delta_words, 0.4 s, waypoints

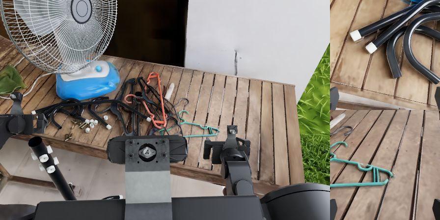R 192 738 528, -4 40 91, 100 3 3, 99. L -481 741 609, 6 74 68, 100 -5 -3, 99. Camera 802, 0 74 67, 100 0 0

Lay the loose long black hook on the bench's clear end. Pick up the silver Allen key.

L left 121 up 21 near 15 tipaway 2 ccw 15 tipleft 3
